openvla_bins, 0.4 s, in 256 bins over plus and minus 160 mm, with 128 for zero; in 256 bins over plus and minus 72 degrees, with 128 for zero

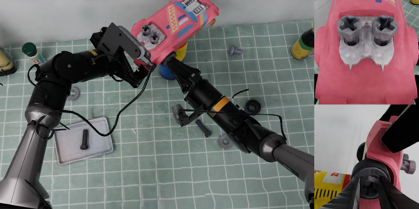R 39 -88 796, -68 -70 24, -12 -22 -97, 19. L -47 -117 785, 57 -27 77, 66 71 -24, 93. Camera 953, 0 -32 -95

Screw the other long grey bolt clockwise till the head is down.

128 128 128 72 71 147 41 128 128 128 128 128 128 210
